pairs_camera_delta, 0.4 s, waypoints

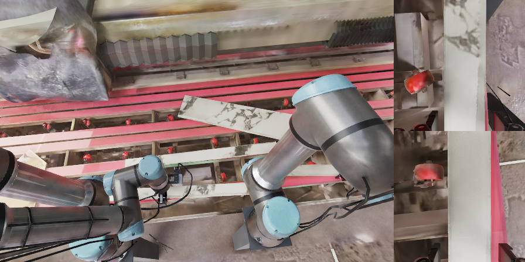R 620 173 1027, 3 50 86, 0 87 -50, 71. L -137 266 993, 3 50 86, 4 86 -51, 69. Camera 1002, -2 -50 -86

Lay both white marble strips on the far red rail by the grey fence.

R: position x=+0 y=+4 z=+7 rotation rx=-0.1 ry=-0.1 rz=+0.1 grip=-1 | L: position x=+0 y=+0 z=+0 grip=+1
